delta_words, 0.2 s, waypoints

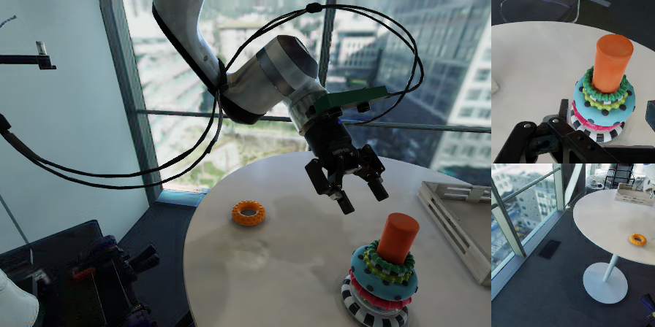R 207 260 336, 36 59 -72, -90 1 -44, 77. Camera 432, 0 47 88, 100 0 0

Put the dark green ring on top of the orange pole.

R left 20 up 9 away 26 tipnear 1 cw 2 tipleft 1 close 1
